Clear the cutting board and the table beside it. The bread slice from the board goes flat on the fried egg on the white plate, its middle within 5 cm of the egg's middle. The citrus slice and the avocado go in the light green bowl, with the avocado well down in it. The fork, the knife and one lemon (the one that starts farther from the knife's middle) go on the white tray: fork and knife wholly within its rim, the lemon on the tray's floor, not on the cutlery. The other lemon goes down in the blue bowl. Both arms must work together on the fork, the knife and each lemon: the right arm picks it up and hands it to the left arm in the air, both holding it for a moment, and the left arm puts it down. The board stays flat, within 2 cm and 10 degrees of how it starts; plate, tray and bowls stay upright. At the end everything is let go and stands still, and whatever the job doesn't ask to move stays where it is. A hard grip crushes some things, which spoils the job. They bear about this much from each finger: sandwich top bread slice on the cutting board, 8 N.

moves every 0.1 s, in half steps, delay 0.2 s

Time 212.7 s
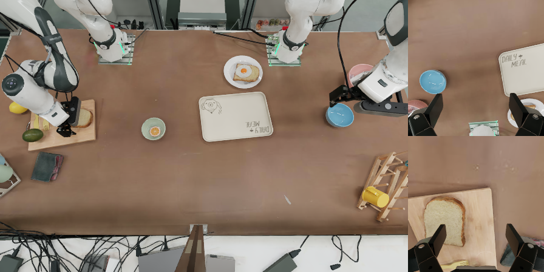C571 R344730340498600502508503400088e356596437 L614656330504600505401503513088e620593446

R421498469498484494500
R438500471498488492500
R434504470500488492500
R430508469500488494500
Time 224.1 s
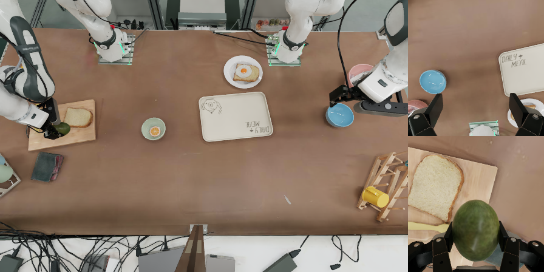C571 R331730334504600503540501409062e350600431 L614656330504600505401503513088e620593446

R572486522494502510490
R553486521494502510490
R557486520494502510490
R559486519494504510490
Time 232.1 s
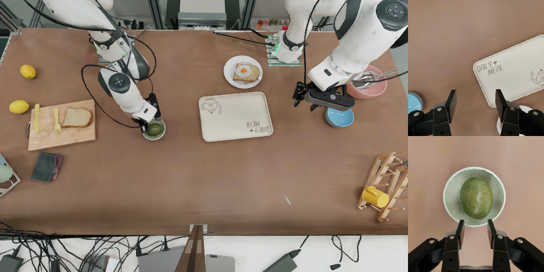C571 R427732341499600499532499405038e374602428 L584666335495600494404497529056e617591456

R437478529498526492500 L436520532492510508500
R433482528498530492500 L434518530490510511500
R421484531498534492500 L423522531489512511500
R432484526498528492500 L438518531490512509500
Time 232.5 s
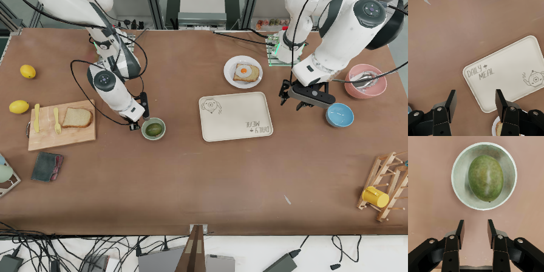C571 R416732344500600500521500402038e370599432 L573669337491599490406495534056e616591458

R431482527498528492500 L436518533490512509500
R429482527498530492500 L432518533490512511500
R420482527496534493500 L424520533489514511500
R436482523496528493500 L440516531490512509500
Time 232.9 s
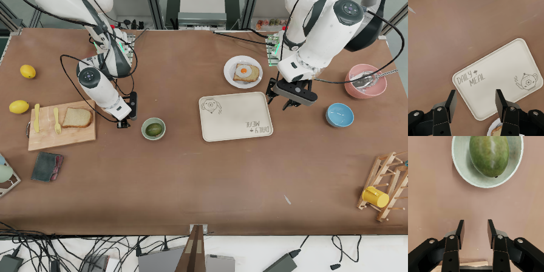C571 R404732346501600500507500400038e368596437 L563673340487598486408493540056e615590460

R432482524496530493500 L438518531490512509500
R430482525496532493500 L436518532490512511500
R420484526495534491500 L426520532490512511500
R437484521496528493500 L442516530492510508500
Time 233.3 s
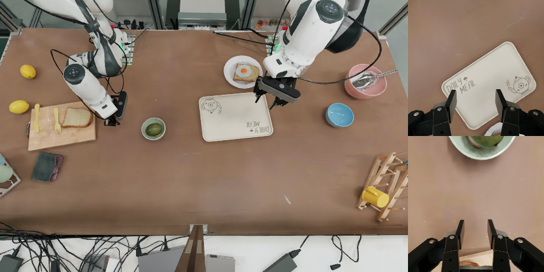C571 R392732349503600498493499400038e365594441 L552676342482597483411492545056e614590461

R433482522496528493500 L437518529492512508500
R431482522496530493500 L432520526490512511500
R423482523495534491500 L422524527489514511500
R439482518496528493500 L438522523492510508500
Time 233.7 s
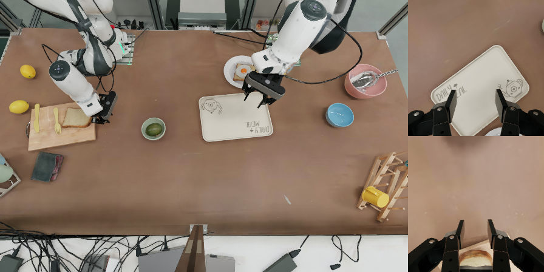C571 R380732351504600497479498402038e363593445 L542679345478596480414491551056e613590461

R435482519494530493500 L433524522492512508500
R433482520494530493500 L428526519492512510500
R423484521494534493500 L418530518493512512500
R439484518496528493500 L431530514494510510500
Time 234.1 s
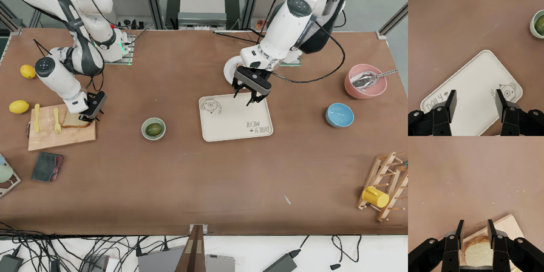C571 R369732353505600496465498406038e362592448 L532681349474594477418491556056e612591462

R436482517496530493500 L427532515494512510500
R434482518494532491500 L425532514492512510500
R424482518494534491500 L415532516492514510500
R440484516494528493500 L431528514494512508500
